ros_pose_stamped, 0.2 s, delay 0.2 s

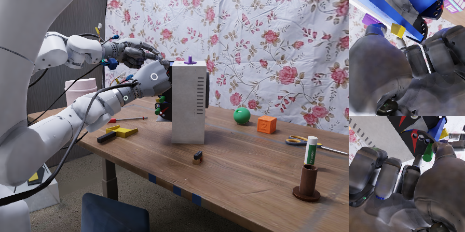R 443 8 256, 80 57 -19, -60 77 -21, 26, tips -57 -150 229, -54 -183 228, -25 -142 131, -7 -151 124, 12 -154 121. L 524 73 284, 54 -69 -48, 79 61 1, 25, tips -53 148 226, -53 181 226, -20 145 129, -1 149 123, 18 154 119. Camera -250 -674 394, 72 63 -28, 66 -75 0
right_pose: {position: {x: 0.4431, y: 0.0076, z: 0.2560}, orientation: {x: -0.311, y: 0.705, z: 0.128, w: 0.624}}
right_gripper: {position: 0.0262}
right_thumb: {thumb_x: -0.0566, thumb_y: -0.1502, thumb_z: 0.2292}
right_index: {index_x: -0.0543, index_y: -0.1827, index_z: 0.2284}
right_middle: {middle_x: -0.0255, middle_y: -0.1424, middle_z: 0.1308}
right_ring: {ring_x: -0.0070, ring_y: -0.1506, ring_z: 0.1238}
right_little: {little_x: 0.0123, little_y: -0.1544, little_z: 0.1208}
left_pose: {position: {x: 0.5236, y: 0.0730, z: 0.2836}, orientation: {x: 0.380, y: 0.772, z: -0.222, w: 0.458}}
left_gripper: {position: 0.0250}
left_thumb: {thumb_x: -0.0526, thumb_y: 0.1476, thumb_z: 0.2261}
left_index: {index_x: -0.0527, index_y: 0.1806, index_z: 0.2261}
left_middle: {middle_x: -0.0203, middle_y: 0.1455, middle_z: 0.1290}
left_ring: {ring_x: -0.0010, ring_y: 0.1487, ring_z: 0.1235}
left_little: {little_x: 0.0180, little_y: 0.1536, little_z: 0.1187}

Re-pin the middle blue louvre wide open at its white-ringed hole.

right_pose: {position: {x: 0.4196, y: -0.0133, z: 0.2414}, orientation: {x: -0.314, y: 0.703, z: 0.125, w: 0.626}}
right_gripper: {position: 0.0289}
right_thumb: {thumb_x: -0.0562, thumb_y: -0.1510, thumb_z: 0.2289}
right_index: {index_x: -0.0541, index_y: -0.1821, index_z: 0.2282}
left_pose: {position: {x: 0.5012, y: 0.1056, z: 0.2679}, orientation: {x: 0.360, y: 0.750, z: -0.243, w: 0.498}}
left_gripper: {position: 0.0265}
